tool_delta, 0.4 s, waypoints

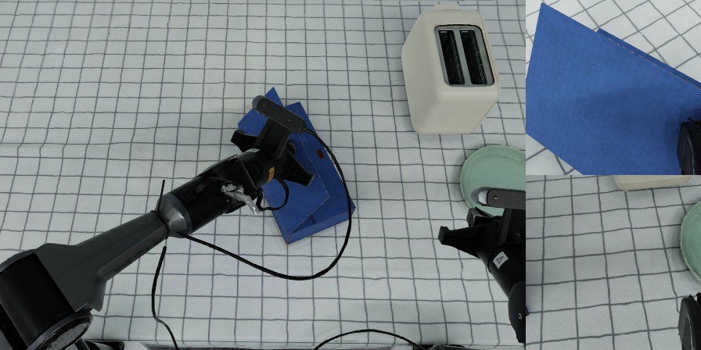R 326 664 215, 7 71 70, 100 0 -10, 0. L 41 696 351, 38 71 59, 83 1 -55, 0. Camera 857, 0 92 39, 100 0 0

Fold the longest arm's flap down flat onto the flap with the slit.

L503527552498488500500
